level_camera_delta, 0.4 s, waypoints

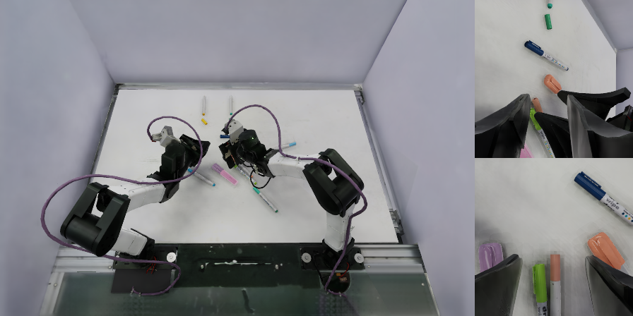R -13 897 543, -55 55 63, 75 0 66, 61. L -118 834 527, 25 33 91, 58 -80 13, 40. Camera 954, 1 87 50, 100 -1 0

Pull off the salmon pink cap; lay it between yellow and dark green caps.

R501503498500500499501 L501493500502499499501
